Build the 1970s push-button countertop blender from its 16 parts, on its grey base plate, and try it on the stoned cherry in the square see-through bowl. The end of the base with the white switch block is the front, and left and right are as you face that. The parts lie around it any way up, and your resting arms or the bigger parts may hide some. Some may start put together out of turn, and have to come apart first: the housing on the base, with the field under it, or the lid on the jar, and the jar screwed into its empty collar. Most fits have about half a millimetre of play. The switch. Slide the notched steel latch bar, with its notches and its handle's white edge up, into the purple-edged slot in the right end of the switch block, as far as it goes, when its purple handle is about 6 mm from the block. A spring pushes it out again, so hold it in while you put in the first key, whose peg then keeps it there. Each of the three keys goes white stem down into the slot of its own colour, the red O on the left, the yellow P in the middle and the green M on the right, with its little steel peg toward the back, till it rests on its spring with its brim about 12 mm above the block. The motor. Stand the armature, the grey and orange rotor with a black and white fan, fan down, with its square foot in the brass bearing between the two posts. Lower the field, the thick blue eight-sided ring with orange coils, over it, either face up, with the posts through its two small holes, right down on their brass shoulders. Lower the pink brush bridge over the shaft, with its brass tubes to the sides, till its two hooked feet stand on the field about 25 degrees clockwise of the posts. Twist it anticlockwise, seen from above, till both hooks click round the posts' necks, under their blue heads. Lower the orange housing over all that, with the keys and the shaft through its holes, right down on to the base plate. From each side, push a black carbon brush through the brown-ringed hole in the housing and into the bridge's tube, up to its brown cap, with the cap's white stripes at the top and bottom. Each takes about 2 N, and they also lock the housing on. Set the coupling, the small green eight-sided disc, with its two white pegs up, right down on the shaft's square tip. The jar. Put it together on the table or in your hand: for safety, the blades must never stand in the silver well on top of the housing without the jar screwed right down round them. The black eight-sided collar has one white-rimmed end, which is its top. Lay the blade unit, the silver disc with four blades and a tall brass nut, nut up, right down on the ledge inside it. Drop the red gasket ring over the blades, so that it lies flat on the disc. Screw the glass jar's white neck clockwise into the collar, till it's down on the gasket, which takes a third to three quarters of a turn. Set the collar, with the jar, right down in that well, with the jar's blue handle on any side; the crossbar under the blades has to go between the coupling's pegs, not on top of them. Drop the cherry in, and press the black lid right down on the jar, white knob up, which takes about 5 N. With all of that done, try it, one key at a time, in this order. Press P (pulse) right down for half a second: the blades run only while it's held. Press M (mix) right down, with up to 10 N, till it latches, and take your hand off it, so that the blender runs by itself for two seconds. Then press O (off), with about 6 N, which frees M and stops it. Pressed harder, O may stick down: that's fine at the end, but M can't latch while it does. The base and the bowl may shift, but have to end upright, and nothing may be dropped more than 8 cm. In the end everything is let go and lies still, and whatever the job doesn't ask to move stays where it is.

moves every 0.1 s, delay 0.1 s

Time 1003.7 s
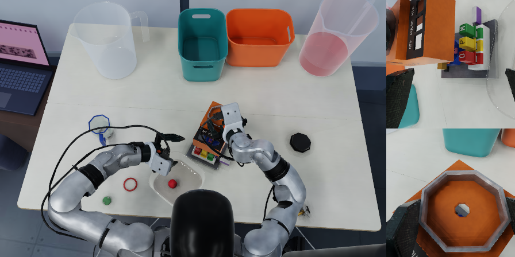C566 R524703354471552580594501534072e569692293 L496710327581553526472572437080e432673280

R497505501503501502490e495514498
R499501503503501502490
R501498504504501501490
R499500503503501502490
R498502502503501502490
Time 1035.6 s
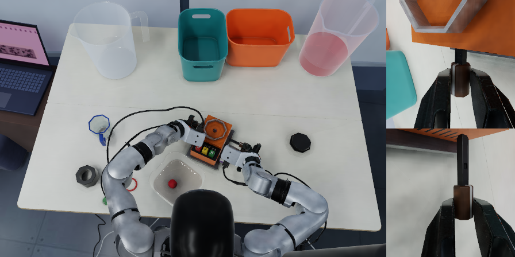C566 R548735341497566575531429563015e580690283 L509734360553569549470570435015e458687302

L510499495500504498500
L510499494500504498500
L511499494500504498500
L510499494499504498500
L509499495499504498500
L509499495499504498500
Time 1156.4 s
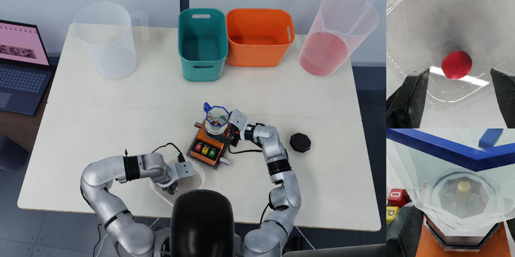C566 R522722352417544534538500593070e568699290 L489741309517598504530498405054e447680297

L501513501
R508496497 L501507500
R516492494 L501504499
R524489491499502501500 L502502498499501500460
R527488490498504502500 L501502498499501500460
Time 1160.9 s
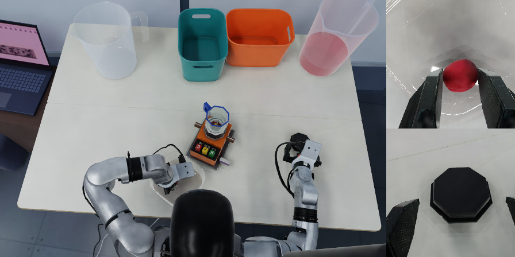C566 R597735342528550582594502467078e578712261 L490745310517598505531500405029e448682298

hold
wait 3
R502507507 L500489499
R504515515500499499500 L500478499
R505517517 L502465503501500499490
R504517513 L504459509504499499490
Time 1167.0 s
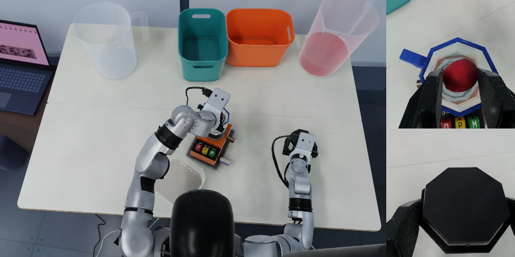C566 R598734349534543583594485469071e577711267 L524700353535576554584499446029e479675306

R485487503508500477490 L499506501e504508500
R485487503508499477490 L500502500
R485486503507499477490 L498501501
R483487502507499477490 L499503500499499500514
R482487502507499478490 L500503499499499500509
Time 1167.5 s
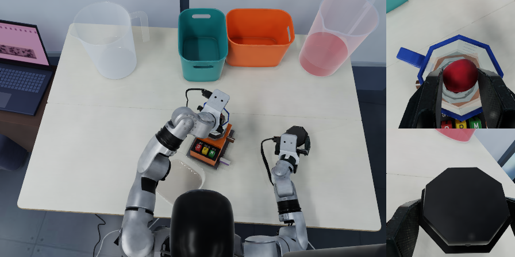C566 R593730350545523586584456468071e574714266 L524701353535576554584499446030e479678306

R481484503508499478490 L500503500499499500506
R480483504507499477490 L501502499
R480483504507499477490
R481485503506499477490
R482485502506499477490
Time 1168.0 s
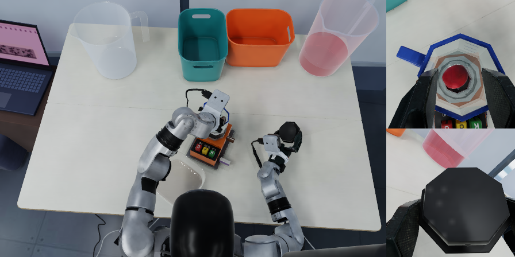C566 R585724352547501588565433465071e572715268 L524702353534577554585500447038e479678306

R481484502506499477490
R481484502506499477490 L499492498
R480484502506499477490 L497484495
R480484501506499477490 L496474492
R480484501507499477490 L495467490501502499500
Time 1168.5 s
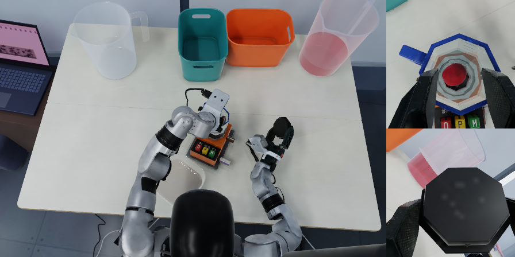C566 R578717353542480588540416462071e571715271 L523699352534577554585499448038e479677306

R480484501507498477490 L497463492504505494500
R480485501506498477490 L501463494507509490500
R480484501506498477490 L506465496511511487500
R482484501507499477490 L509469496512511486500
R482484501507499477490 L512476497513509485500
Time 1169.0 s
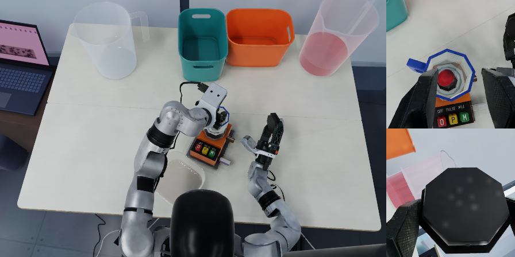C566 R570711354529461588511411457071e570714274 L524685349549568555579492439038e477675306

R483485500507499477490 L514481497514508485500
R482485500507498476490 L518489498514506484505
R483485500507498476490 L521494497514505484505
R483485500507498476490 L521502499511503485500
R482487499507498477490 L518505501510501485500
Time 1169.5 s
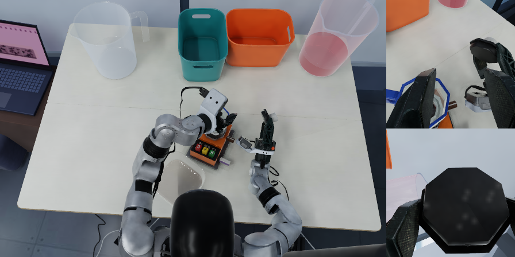C566 R563705355510448585482415450071e570712277 L531682347569545557569484430042e474685305

R483487499508499477490 L512504501506501491500
R483487499508499477490 L506498501505500496500
R484487499508499477490 L503496500503500500500
R485488499507498477490 L502498500
R485489499507499477490 Le496497501
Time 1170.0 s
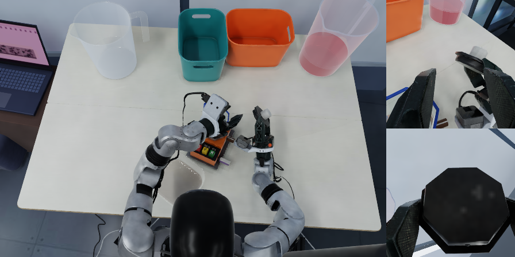C566 R556699354489441580457431442071e571709280 L535684348573534559567480429042e474692304

R485490499507499477490
R485490499508499477490
R486490499508499477490 L501499498
R486490499508499477490
R487491499507499478490
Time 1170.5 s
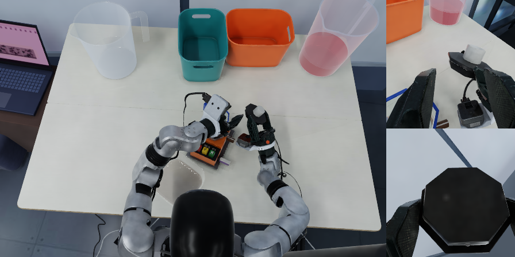C566 R550695354466442574439454436071e573704282 L535683347573533559567481428042e473692304

R487492499507499478490e504492502
R487492499508500478490e504491502
R488490500509500477490
R489490500508500477490
R490492500508500479490
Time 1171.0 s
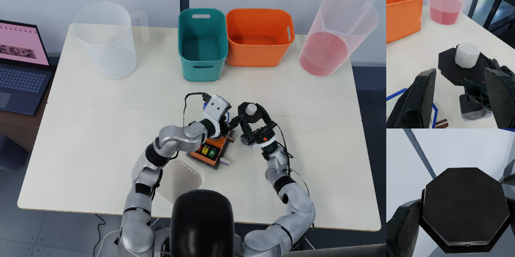C566 R544692353446451568429483431071e576699283 L535683347573533559567481428042e473692304

R490494499507500482490
R492494500506500486490
R494494501505501487490
R493493501506500487490
R493493501506500487490
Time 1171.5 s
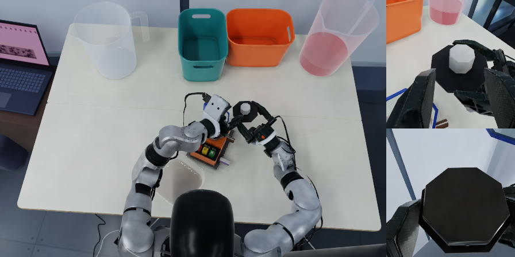C566 R540690353433462564429506430071e577694284 L535683347573533559567481428042e473692304

R496494501505500490490
R499495502503501495490
R500496503
R501495503
R502494503
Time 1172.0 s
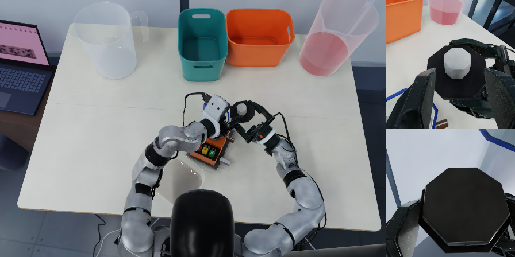C566 R538690352428468562431516429071e578691284 L535683347573533559567481428042e473692304

R502494503
R501495503
R501496502
R501497502
hold
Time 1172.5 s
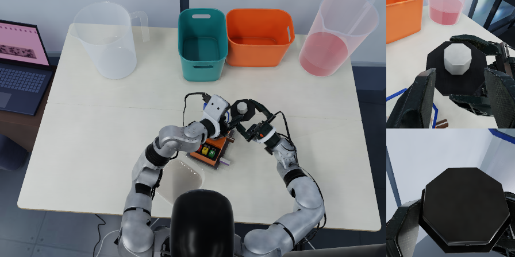C566 R538689353429467562431517430071e578691284 L535683347573533559567481428042e473691304

hold
hold
hold
L504503505
L508504509
L509506513499499499500
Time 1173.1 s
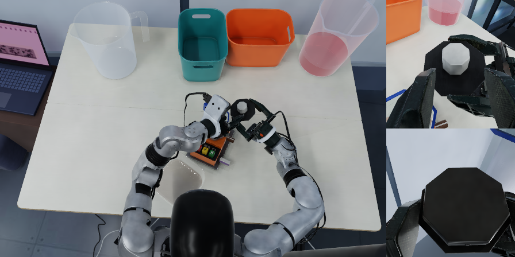C566 R538688353429467562431517430071e578691285 L536683348574533559566481428042e473691304

L508507510
L506506508
L506504507
L507504506
L505504505
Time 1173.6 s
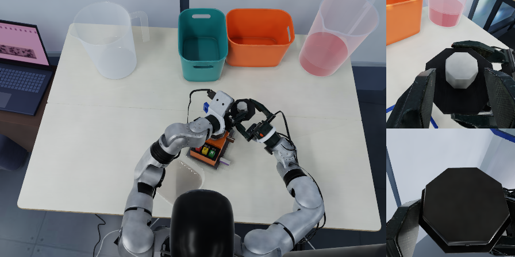C566 R538688353429467562431517430071e578691285 L539685351574533559567480428042e475690304

L505504505
L506504505
L505503504
L502502503
L501501501500500500469
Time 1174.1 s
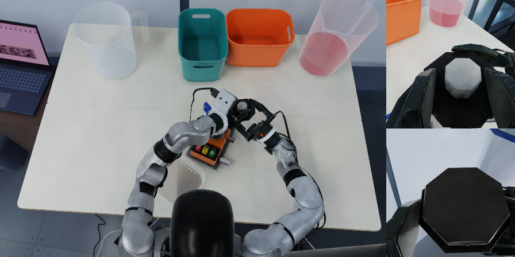C566 R538688353429467562431517430071e578691285 L541686353573533559567480428042e476689304

L501501500500500500469
L501501500500500500481
L501501501500500501484
L501501500500500500484
L500501501500500500484
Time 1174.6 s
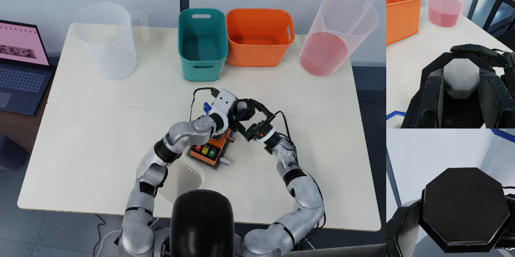C566 R538688353429467562431517430071e578691285 L541686353574533559566480428027e477689304

hold
hold
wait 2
R500501499500500500514
R500500499500500500511
R500501499500500500508
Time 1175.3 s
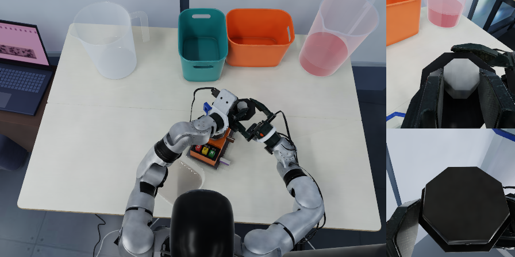C566 R538688353429466562431518430076e578691285 L541686353574533559567480428027e477689304

hold
hold
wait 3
R507504495
R514507489
R520513481498496498500
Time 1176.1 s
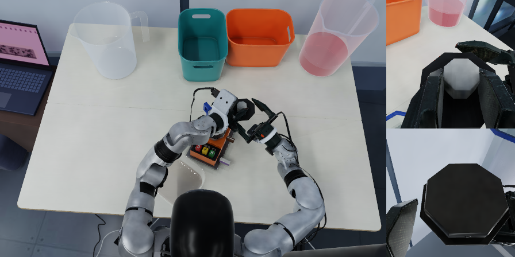C566 R540690352429467563430518430080e578691284 L541687353573533559567480428027e477689304

R522516478497493497500
R515511485498494497500
R513515485496492495500 L486501500501503507490
R513521484494490492500 L473502500501506512490
R513520487494492493500 L476504498500506512490
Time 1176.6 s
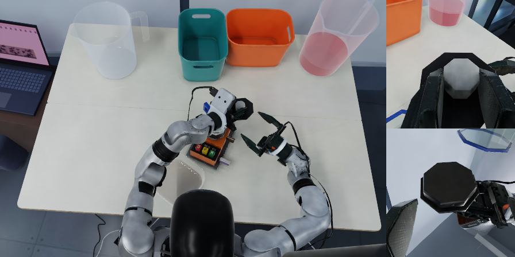C566 R546697343421475556440518422080e581692279 L538686354573535559567483428027e475688305

R511517489495493494500 L484506493499507511490
R511517489495493494500 L487505493500507510490
R511517489495494495500 L483504496501505510490
R509514491496495496500 L486504496501505509490
R506511493497496497500 L489504498501503507490
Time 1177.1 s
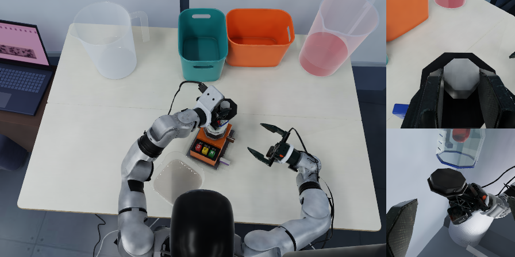C566 R550705337412488546452518414080e582693278 L528688354571546553562494422027e467683305

R504507497498498499500 L493506499500502505490
R503504499 L497507499500501503490
R502502500 L497508500
L496509500501500502490
L495509501
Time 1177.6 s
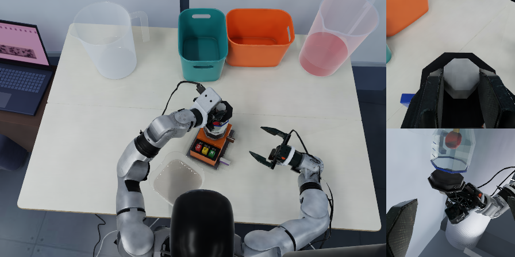C566 R551706336411490544455518413080e581694278 L526690353570549552561497420027e465682305

L496507501501500502490
L498505501
L499502501
hold
hold
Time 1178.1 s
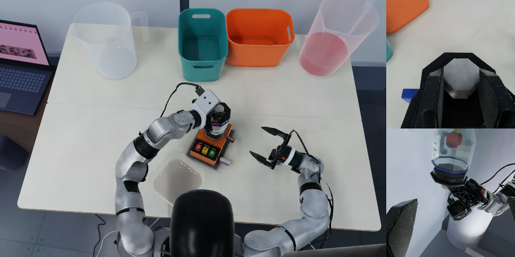C566 R551707336411490545454517413080e581694278 L525692353570550552560499420027e464684305

hold
L499503500
L498505500
L499507500
L500508500
L499508501
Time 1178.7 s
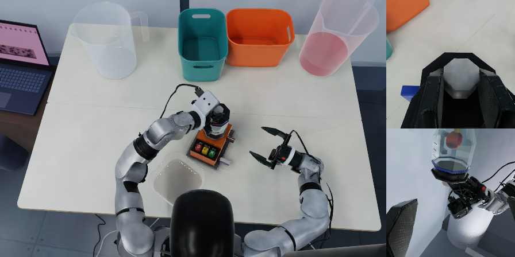C566 R551707336411490545454517413080e581694278 L525694353569550552561499420027e464685305

L500506501
L500508500
L500510500
L500509499
L499508499
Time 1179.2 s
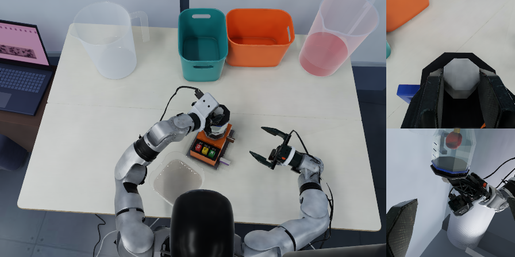C566 R551707336411490545454517413080e581694278 L525696353570548552560499420027e463687304

L499510499
L498512498497500502490
L497514498496500502490
L497514498496500503490
L497512498496499502490
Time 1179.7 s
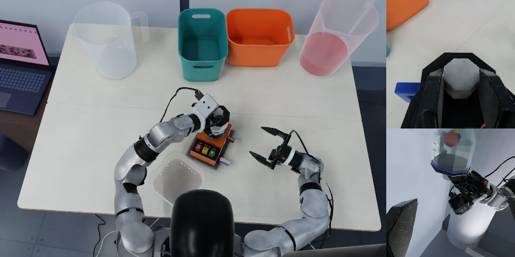C566 R551707336411490545454517413080e581694278 L525698353570549552560499420027e463688304

L496514498496499503490
L496516498495499503490
L496518497495500504490
L496517497495500503490
L496517497495499503490
L495517498495499504490
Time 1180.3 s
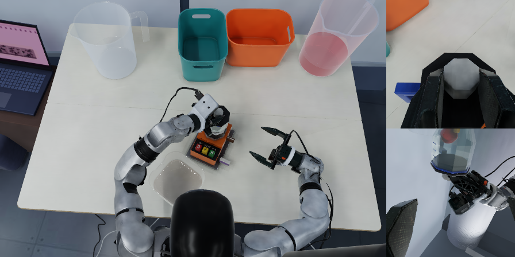C566 R551707336411490545454517413080e581694278 L525698353570548552560499420027e463688304

L496517497495499504490
L496517497494499504490
L496517497495499504490
L496517497495500503490
L496516497495500503490
L496517497494500503490
L496517498495499504490
L496516497495499504490
L496515497495499504490
L497515496495500503490
L496516497495500503490
L496516497495500503490
L496516497495500503490
L496515497495499503490
L496515497495499503490
L496516497495500504490
L496516497495500504490
L498508499498500502490
L499500501500500500490
L499501501500500500514
L499502501499499500510
L499501501500499500507
L500498500
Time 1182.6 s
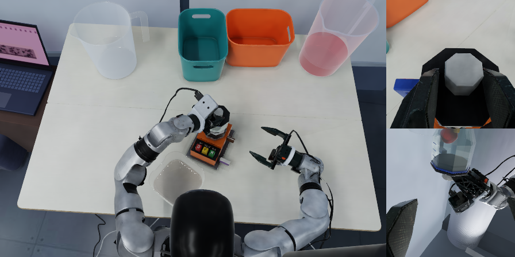C566 R551707336411490545454517413080e581694278 L525699354570550551560498420036e463688304

L500498500
L500498500
L500498500
L500498500
L498487498
L495476495
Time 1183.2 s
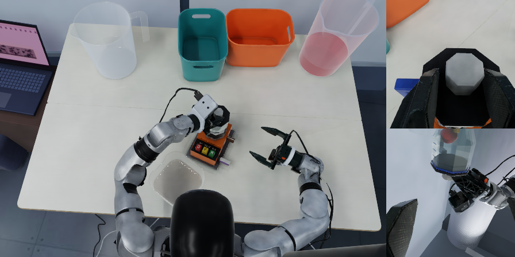C566 R551707336411490545454517413080e581694278 L525699354569550552561499420036e463687304

L495470488499503503500
L497471482498506506500
L500484474497510511490
L502496470496511515490
L501507467496511518483
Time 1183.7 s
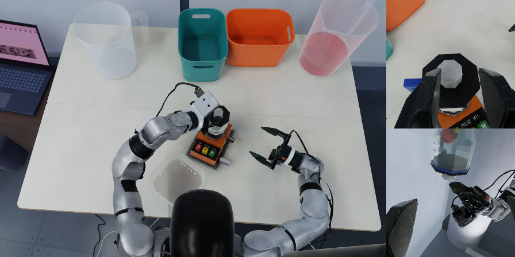C566 R551707336411490545454517413080e581694278 L523689347568556547555503416030e463679305

L500514466497511520487
L496526472497510521485e499486499
L493532478498508522491e497488498
L489539487497506521489
L489542491496505519493
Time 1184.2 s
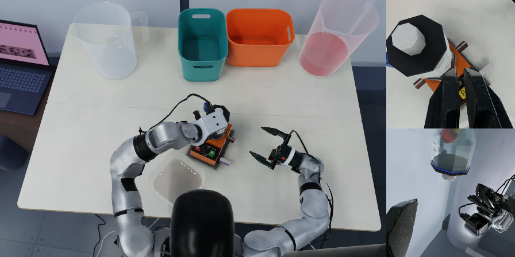C566 R551707336411490545454517413080e581694278 L521697335554576536539515409003e464673305

L490532498498503514500
L490530501498502513500
L492531502497503512500e502494500
L492530503498502511500e503493500
L493524504499501509500
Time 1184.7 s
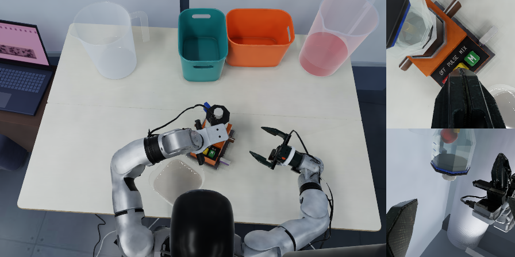C566 R551707336411490545454517413080e581694278 L518711333538588529529519406000e465673305

L494521503498500506500
L497515503499500503500
L499512505
L499511503
L499509503e501498500
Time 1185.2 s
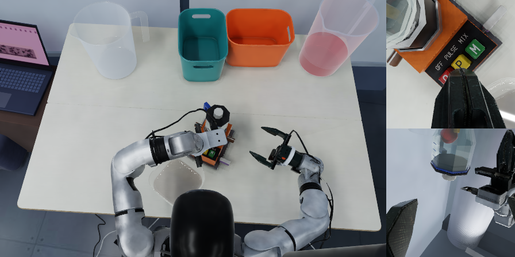C566 R551707336411490545454517413080e581694278 L516720333532591527526519405000e466674305

L499507504501499501500e501496500
L499508502
L500507503
L500504503
L500502503
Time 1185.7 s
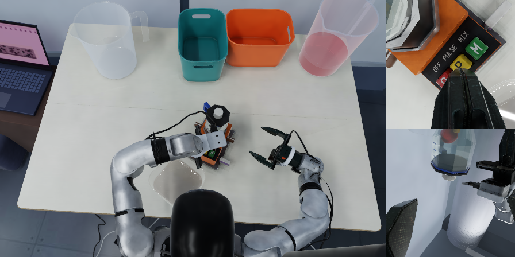C566 R551707336411490545454517413080e581694278 L516723334531591527526520405000e466674305

L499501503
L499500503
L499500503
L499500503
L499500503
L499500502
hold
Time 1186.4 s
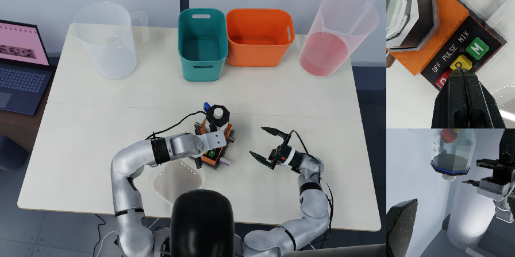C566 R551707336411490545454517413080e581694278 L516724334531591527526519405000e466674305

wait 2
L500503502
L501506503500500501500
L501509502
L501512500
L499512496498501501500
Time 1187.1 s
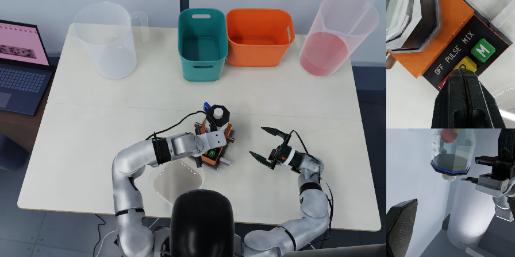C566 R551707336411490545454517413080e581694278 L515726335530591528527520406000e466675305

L498512494497501502500
L498510495497501502500
L499511495
L499510496
L499511496
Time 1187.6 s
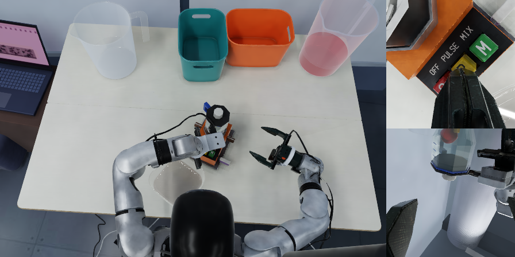C566 R551707336411490545454517413080e581694278 L515729335529592527526519405000e466677305

L499510496
L499511496
L499510496
L499509495
L498509495
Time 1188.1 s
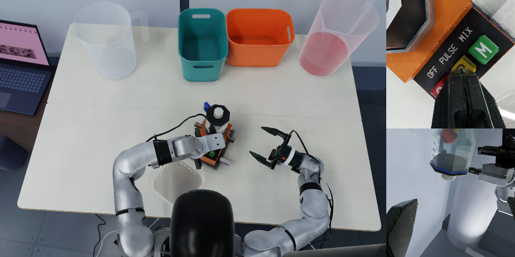C566 R551707336411490545454517413080e581694278 L515730335530591527526519405000e466678305

L498509495
L498509495
L498509495
L498509495
L498509494
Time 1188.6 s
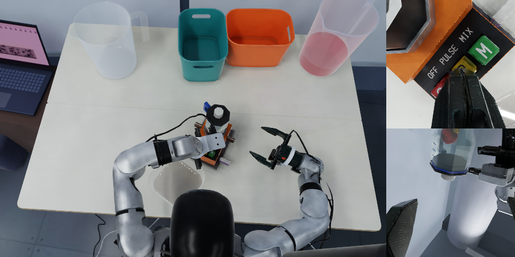C566 R551707336411490545454517413080e581694278 L515730335530591527526520405000e466678305

L499502496499500501500
L500496497
L501490498500500500500
L502485499
L504483499
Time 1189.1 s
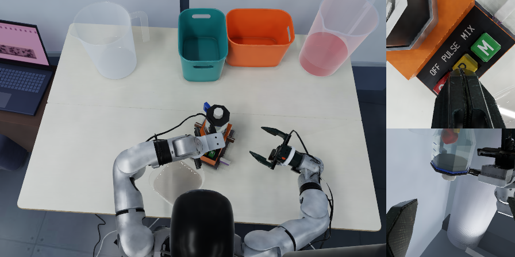C566 R551707336411490545454517413080e581694278 L515729335529591528526521406000e467677305

L502486498
L506491496
L509494495
L511496495
L511497495
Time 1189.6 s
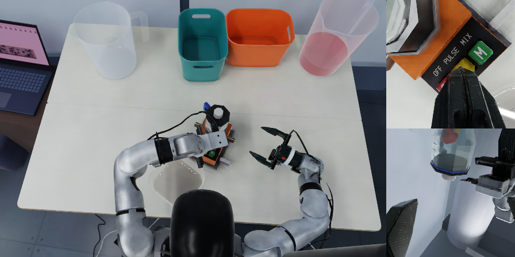C566 R551707336411490545454517413080e581694278 L517725335529591528526520406000e468675306

L510497495
L510497495
L510497495
L508497496
L504497498
